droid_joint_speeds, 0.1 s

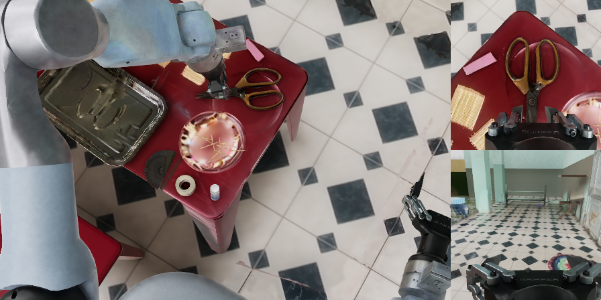R joints -73 82 33 116 6 -25 -6, 547 -221 158, 96 11 -24, 12 -99 2, 103. L joints 126 56 -49 -83 -95 21 22, 531 274 33, 13 -18 -98, -78 -62 1, 38. Camera 122 26 1210, 23 14 -96, 52 -85 0

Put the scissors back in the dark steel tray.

[0.00, 0.00, 0.00, 0.00, 0.00, 0.00, 0.00, 0.00, 0.09, 0.03, -0.02, 0.06, -0.02, 0.00, -0.02, 0.63]
